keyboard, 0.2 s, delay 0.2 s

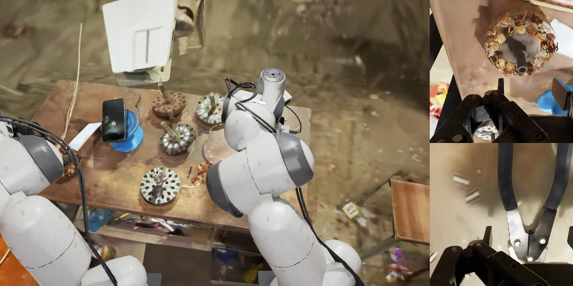R 164 1134 618, 1 100 -3, -99 1 17, 88. L -609 1049 502, 45 89 -3, 9 -1 100, 60. Camera 1170, -2 89 45, 100 2 0

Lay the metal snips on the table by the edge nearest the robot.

R> f3 x1 L> a2 r12 w1 x1
